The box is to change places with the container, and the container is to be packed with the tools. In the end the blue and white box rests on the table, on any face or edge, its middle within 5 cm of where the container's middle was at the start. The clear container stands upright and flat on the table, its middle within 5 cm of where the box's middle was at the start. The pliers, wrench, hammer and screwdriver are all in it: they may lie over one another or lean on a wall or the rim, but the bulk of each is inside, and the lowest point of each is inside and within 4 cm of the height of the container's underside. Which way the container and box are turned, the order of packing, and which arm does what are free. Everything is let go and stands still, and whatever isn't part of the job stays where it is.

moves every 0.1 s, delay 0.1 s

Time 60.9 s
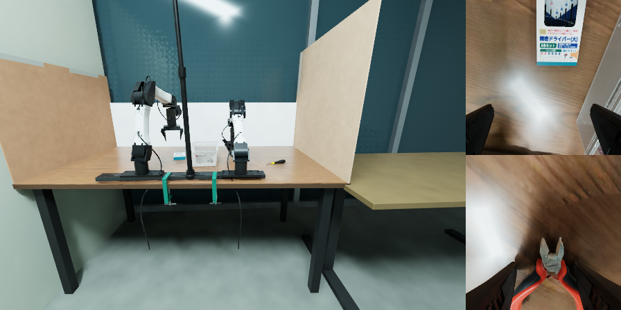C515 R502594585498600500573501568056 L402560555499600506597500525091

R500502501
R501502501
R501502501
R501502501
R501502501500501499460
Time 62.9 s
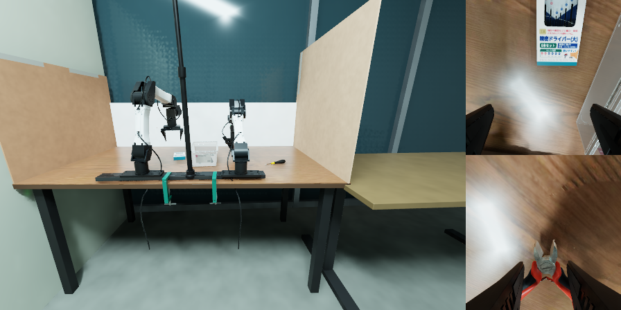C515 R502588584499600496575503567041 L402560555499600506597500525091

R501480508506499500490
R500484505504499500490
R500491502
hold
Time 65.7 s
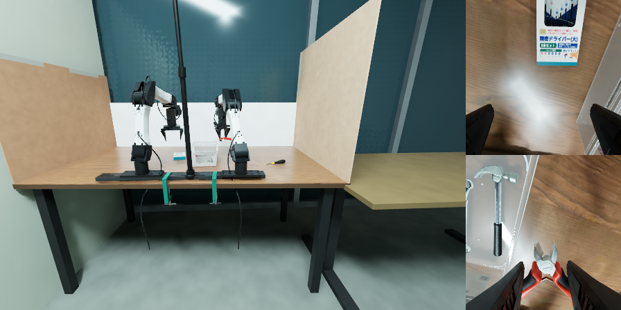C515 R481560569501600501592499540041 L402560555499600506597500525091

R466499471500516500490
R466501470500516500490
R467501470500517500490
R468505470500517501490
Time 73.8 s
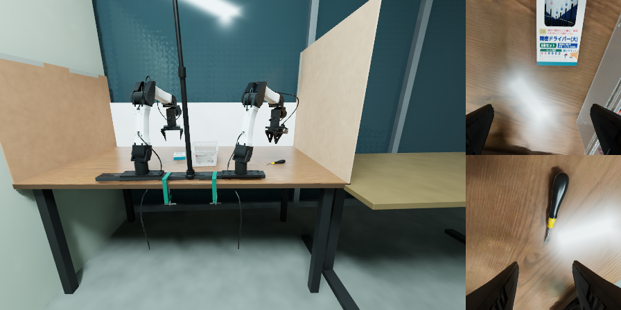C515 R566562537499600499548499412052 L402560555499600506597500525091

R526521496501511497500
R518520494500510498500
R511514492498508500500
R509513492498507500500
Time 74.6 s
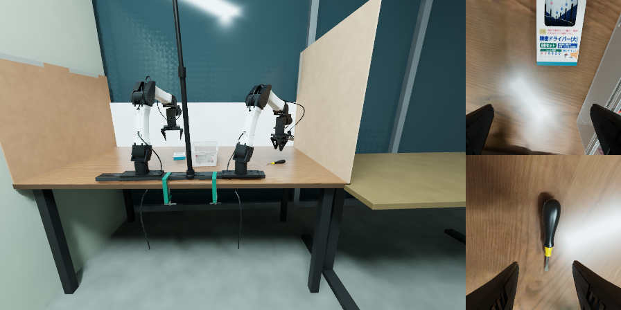C515 R573573537502600501536500407052 L402560555499600506597500525091

R507510494498505500500
R507510493499505499500
R507510493499505499500
R507507493499504499500
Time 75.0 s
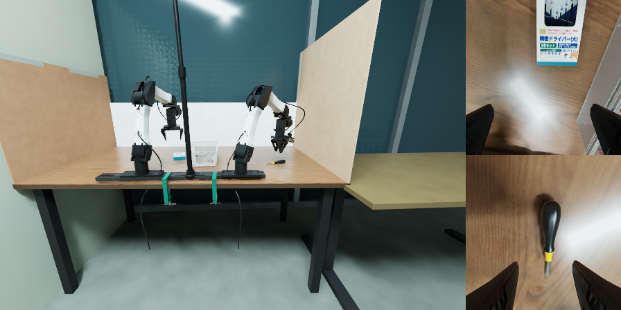C515 R574576537501600500534500406052 L402560555499600506597500525091

R506503493499503499500
R506502494499503500500
R506501494498503500500
R507501494499503499500
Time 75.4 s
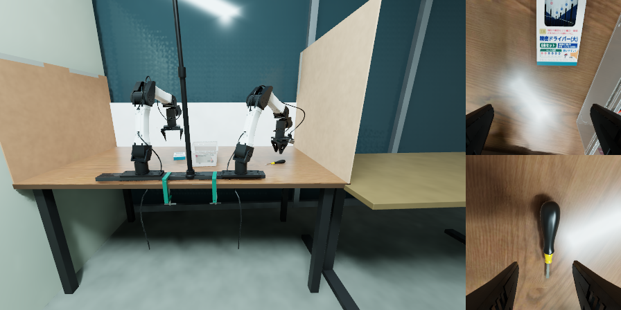C515 R574577537501600500533500406052 L402560555499600506597500525091

R507500495
R506499495
R504499497
R503499499
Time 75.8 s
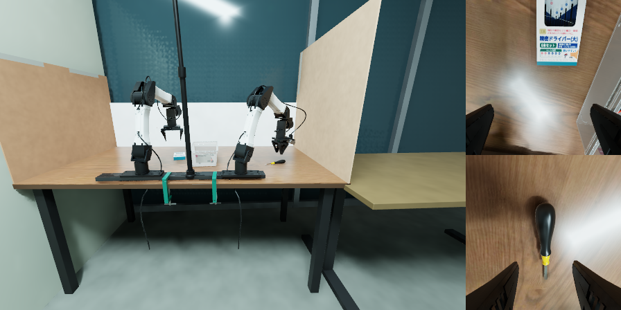C515 R575577536501600500531499405052 L402560555499600506597500525091

R502499499
hold
hold
hold
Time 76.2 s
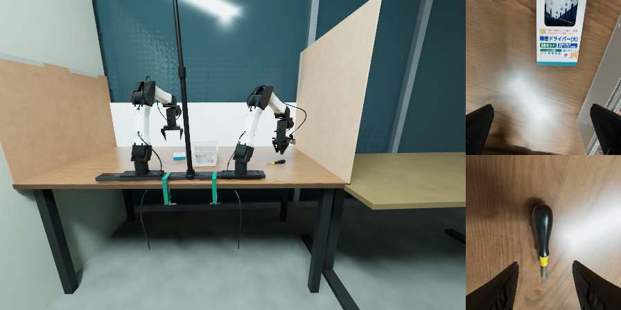C515 R575577535502600499530499405052 L402560555499600506597500525091

hold
R498510503500499500500
R495522505500498500500
R492521502
R490524499497498503500
R492524501498498502500
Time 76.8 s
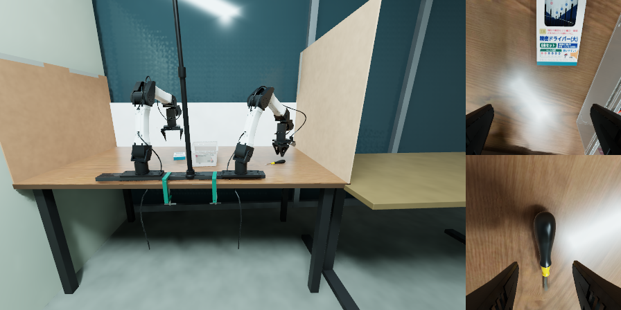C515 R576581536503600501530500405052 L402560555499600506597500525091

R492525501498498502500
R490519499498498503500
R491515499498498502500
R493514500
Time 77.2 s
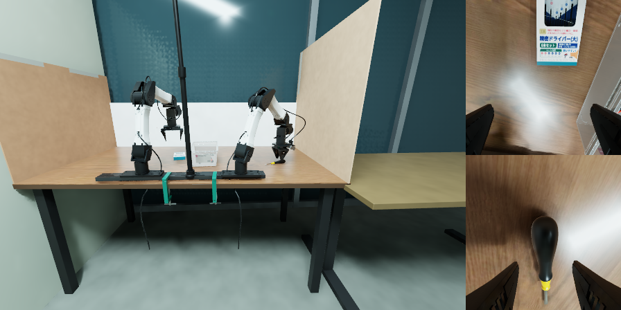C515 R576587536503600500530499405052 L402560555499600506597500525091

R494515500
R493515499498499502500
R493514498498499502500
R494514498
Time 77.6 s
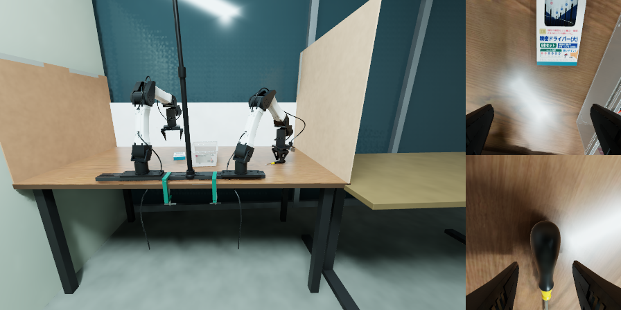C515 R576590536504600501530500405052 L402560555499600506597500525091

R494514498
R494511498
R494508498498500502500
R495506499
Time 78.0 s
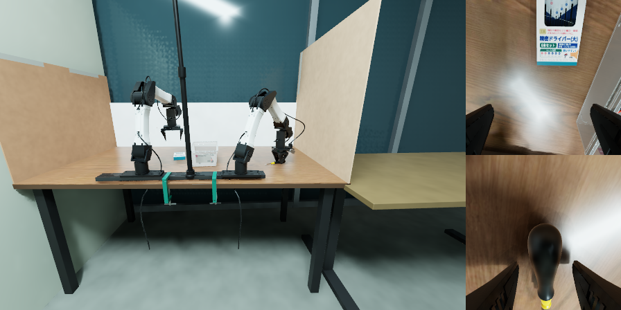C515 R576593536503600500530499405052 L402560555499600506597500525091

R495506499
R495506499
R495506499
R495505499
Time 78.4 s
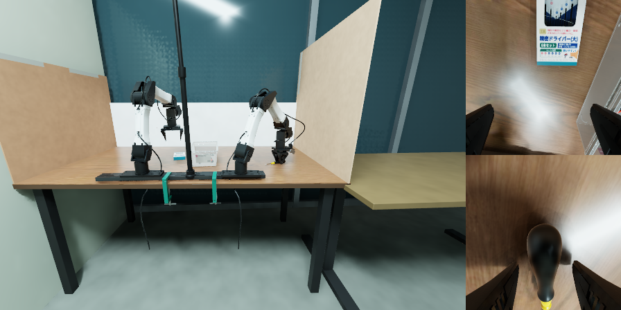C515 R576593536503600500530499405052 L402560555499600506597500525091

R496503500
R498501501
R498500501
R498500501
R498500501
R498500501
R498500501
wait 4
R498500501500499501460
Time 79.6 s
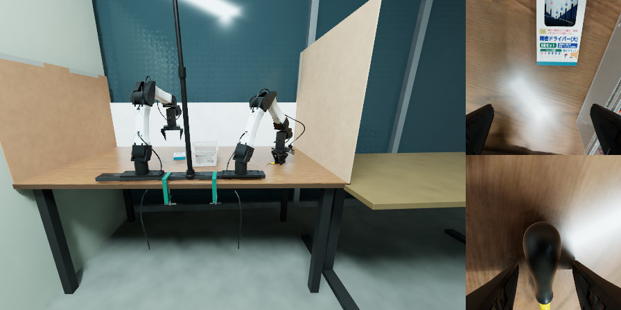C515 R575594535502600499530498405052 L402560555499600506597500525091

R498500501500499501460
R499500501500499500470
R499500500500499500478
R499500500500499500478
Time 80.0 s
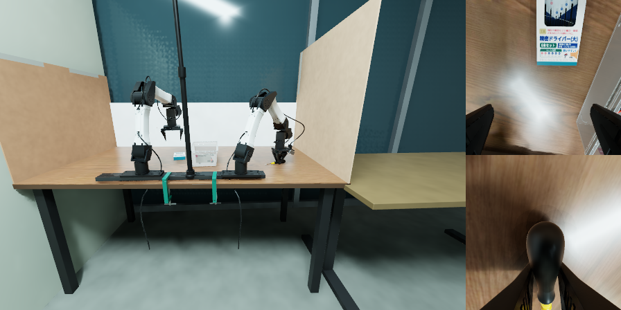C515 R575594535502600499530498405023 L402560555499600506597500525091

R499500500500499501478
R499489500
R500478501
R502464503
R510452510505500496490
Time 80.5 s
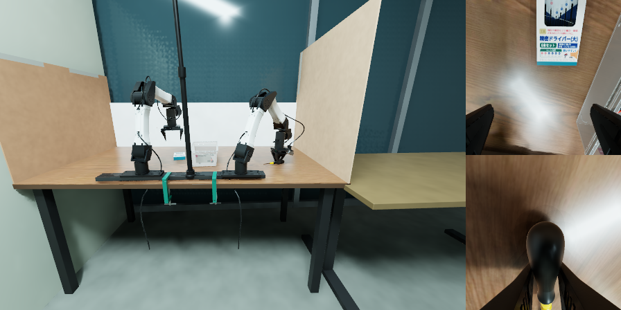C515 R572593533498600495531496405023 L402560555499600506597500525091

R513458512507500494490
R513467513507500493490
R510477510506500494490
R508481508505500495490
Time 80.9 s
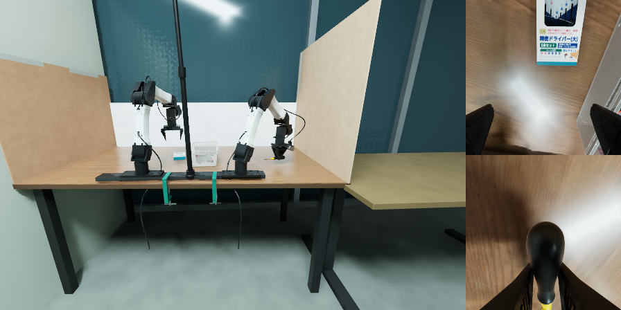C515 R573587534498600495531496405023 L402560555499600506597500525091

R509481507505500495490
R509481507505500495490
R508483507505500496490
R506488504503500497490
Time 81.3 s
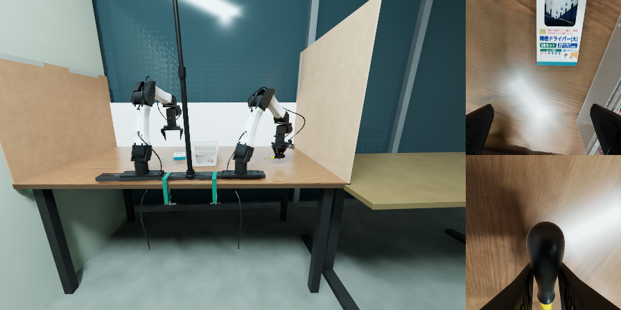C515 R574584535501600497531497405023 L402560555499600506597500525091

R502495501
hold
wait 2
R499487500500498500490
R498474500500496500490
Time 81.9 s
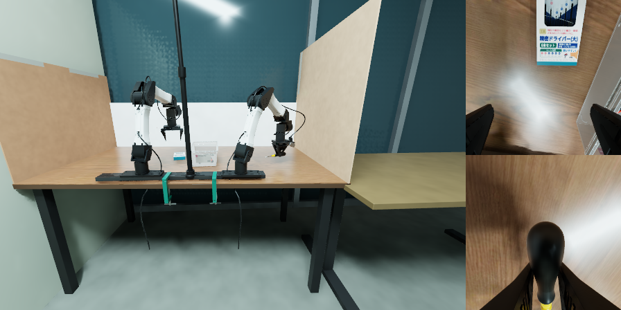C515 R575582536502600499531498405023 L402560555499600506597500525091

R497463504502494499490
R495459507503492498490
R487462509502491498490
R481466510501490499490
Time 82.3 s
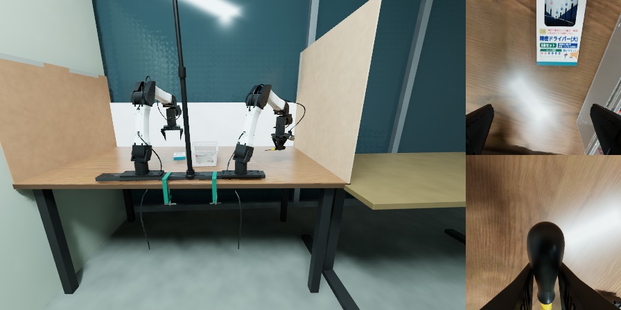C515 R573570535502600499536498407023 L402560555499600506597500525091

R474472510501490500490
R471476511502490499490
R466482511502491499490
R463486512501491500490
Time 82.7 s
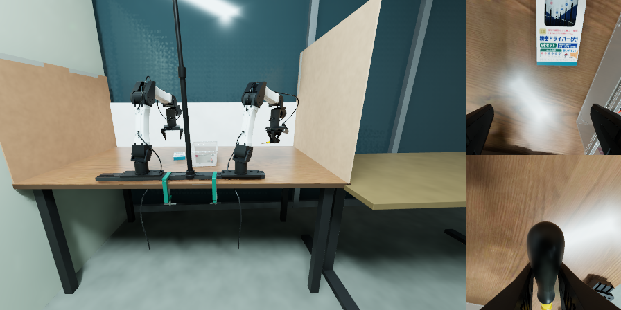C515 R564560538502600500546498411023 L402560555499600506597500525091

R460492510500493501490
R459498508499495501490
R458503507498496501490
R456507504497497502490
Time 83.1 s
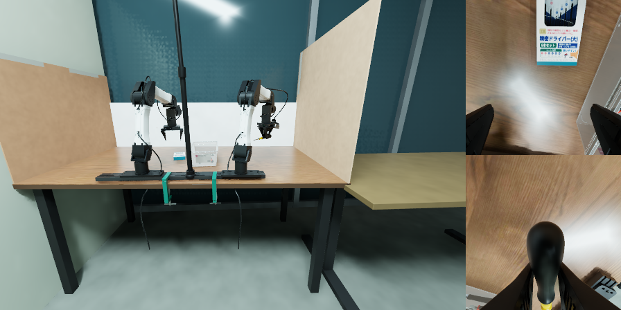C515 R551554543504600503556500417023 L402560555499600506597500525091

R456509503497497502490
R456509503497497502490
R457508503497497502490
R457508504497498502490
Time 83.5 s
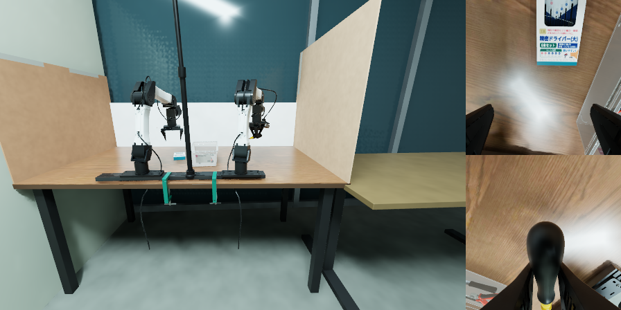C515 R537554546504600503563500422023 L402560555499600506597500525091

R457509503497498502490
R457509503497498501490
R458509503497498501490
R458508503497498501490
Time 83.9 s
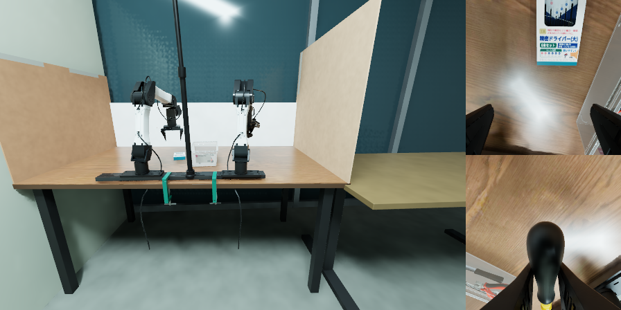C515 R523554549504600503569500427023 L402560555499600506597500525091

R459509503496498501490
R459509505497498501490
R459508508497498501490
R459509511497498501490
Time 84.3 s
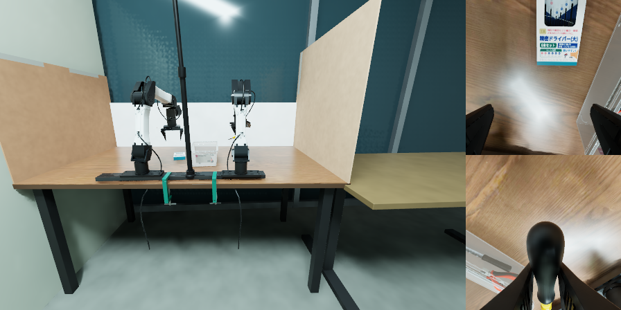C515 R509554550504600504574500433023 L402560555499600506597500525091

R458510511496498501490
R458511510496498500490
R458510510496498500490
R458510509496498500490
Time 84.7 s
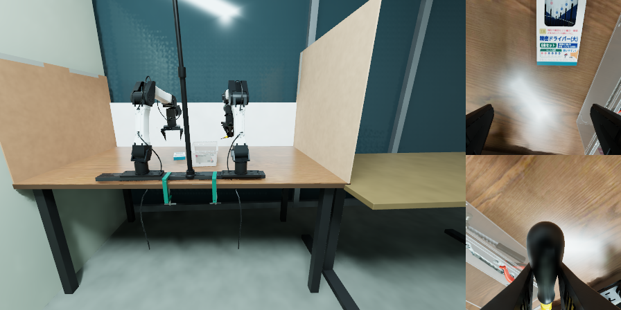C515 R495554554503600504578500438023 L402560555499600506597500525091

R458510510496498500490
R458511509496497500490
R458513509496497500490
R458514509496497499490
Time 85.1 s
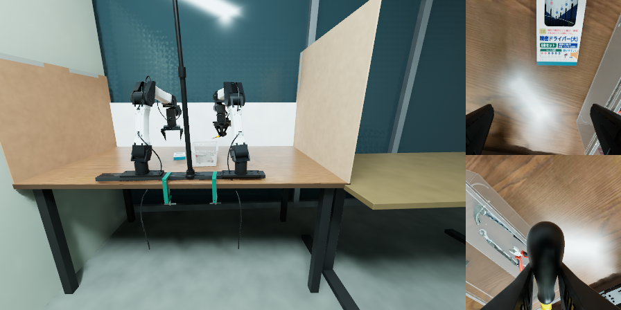C515 R481553557503600505582500443023 L402560555499600506597500525091

R458518509496496499490
R459521509496496499490
R461527508496495499490
R463531507496495499490
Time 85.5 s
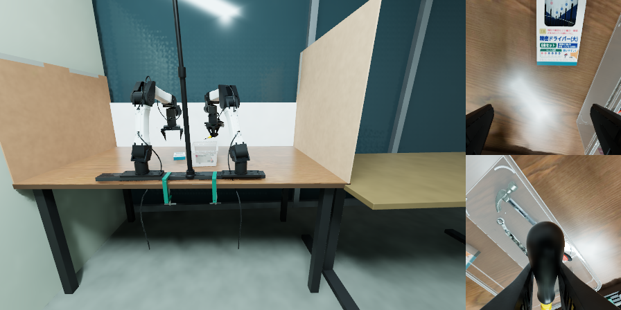C515 R467555560502600505586501450023 L402560555499600506597500525091

R467538506496494499490
R469542506497493499490
R476547504497493499490
R481551502496492498490
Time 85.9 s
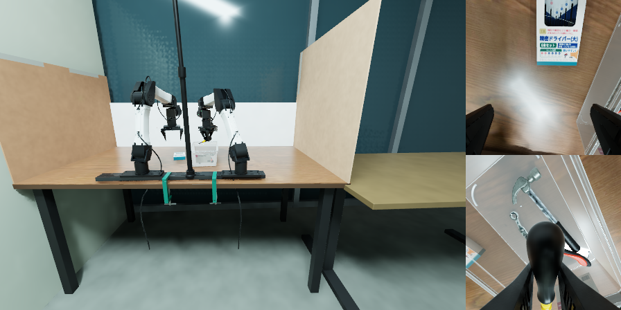C515 R456563563501600505590501456023 L402560555499600506597500525091

R491543496494494497490
R496546492493494496490
R498546493494495497490
R498547492494494496490
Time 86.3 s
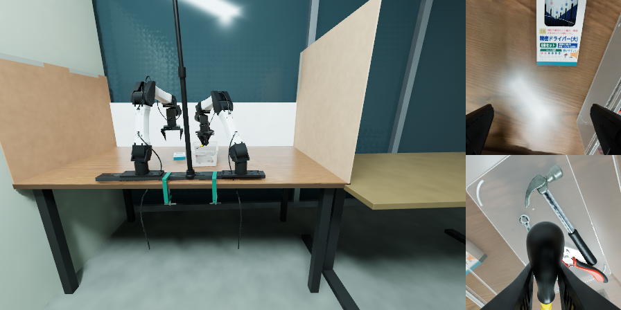C515 R452571565500600507592503461023 L402560555499600506597500525091

R500541490493496496490
R501538489493496496490
R501535491494496497490
R501535491494496497490
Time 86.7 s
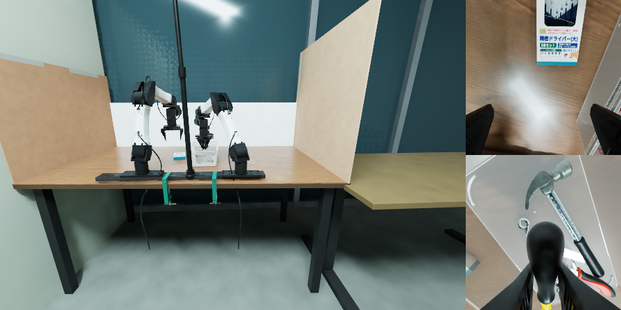C515 R451577565500600506593503464023 L402560555499600506597500525091

R502535490494497496490
R503534489494497496490
R502534489494497496490
R502534490494497496490
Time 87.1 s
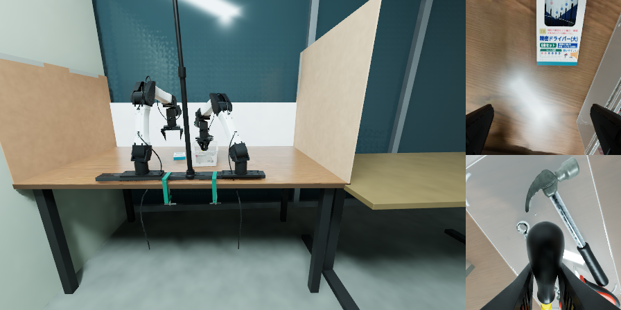C515 R451580565500600507594503467023 L402560555499600506597500525091

R503533490494498496490
R503530489494498496490
R503527489494498496490
R503525490494499497490
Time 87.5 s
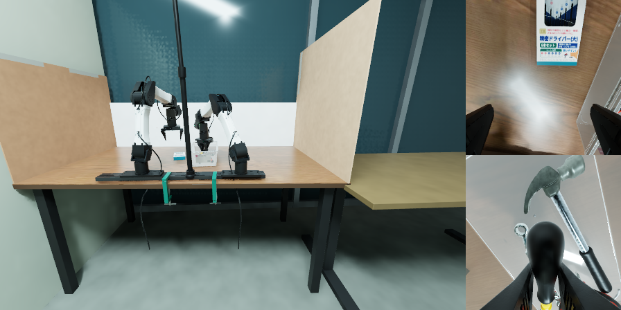C515 R451583565500600506595502468023 L402560555499600506597500525091

R503525490494499497490
R503525490494499497490
R503525490494499497490
R503520491495499497490
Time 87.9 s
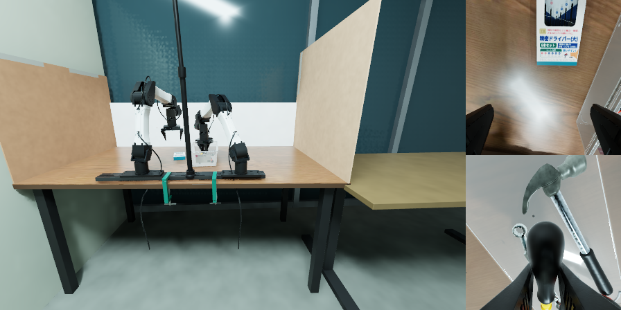C515 R451585564501600505595501468023 L402560555499600506597500525091

R501511495497499498490
R499502498
hold
hold
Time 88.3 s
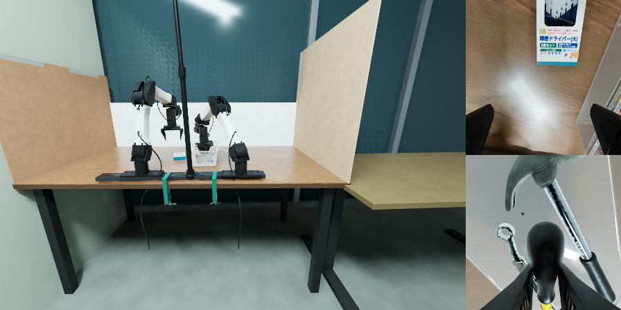C515 R452589562503600501595497469023 L402560555499600506597500525091

hold
R500499501500500500514
R500499501500500500514
R499499501500500500511
hold
R499499502
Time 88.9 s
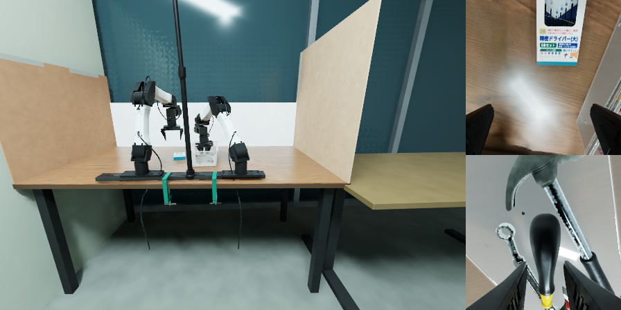C515 R452589562503600501595497469035 L402560555499600506597500525091

R499499502
R496482506503500503500
R493465510506500504500
R494456509506500504500
R496452507506500503500
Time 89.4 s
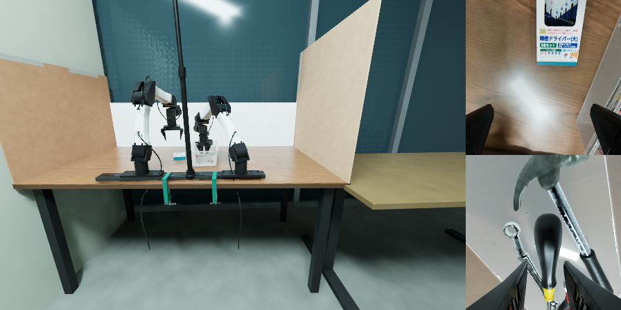C515 R451586563503600502595498469035 L402560555499600506597500525091

R499451503504500503500
R499451501504500503500
R499450501504500503500
R500451501503501502500
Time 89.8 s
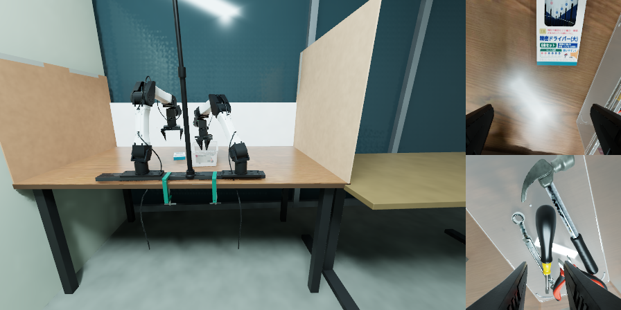C515 R452576563504600500595496469035 L402560555499600506597500525091

R500451502504501502524
R499454502503500502524
R499468502503500502512
R499483503503500502500
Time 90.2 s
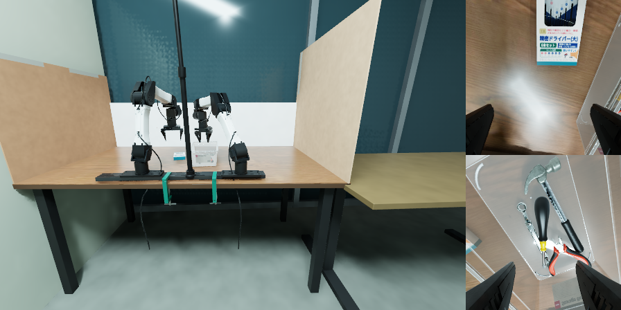C515 R452563563504600500595497469059 L402560555499600506597500525091

R501495500
R501496500
R501496500
R501496500
R501496500
R501497500
R501497500
R501497500
R500497500
R500497500
R500497500
R500497500
R500497500
R501497500
R500497500
R500497500
R500497500
R500497500
R500497500
R500498500
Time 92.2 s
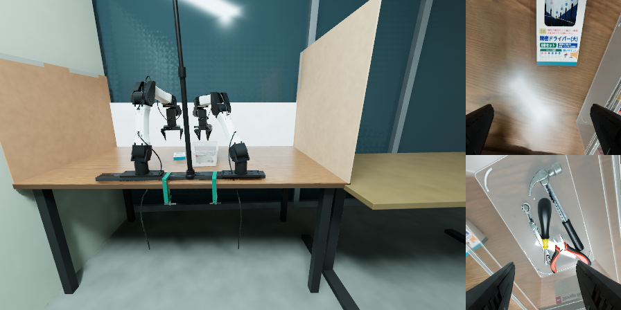C515 R451561563503600501595498469059 L402560555499600506597500525091

hold
hold
hold
hold
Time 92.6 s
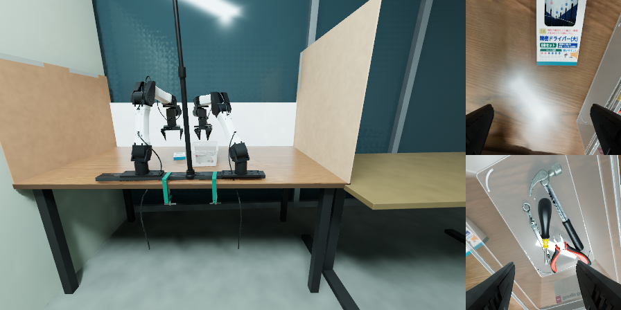C515 R451560563503600502595498469059 L402560555499600506597500525091

done
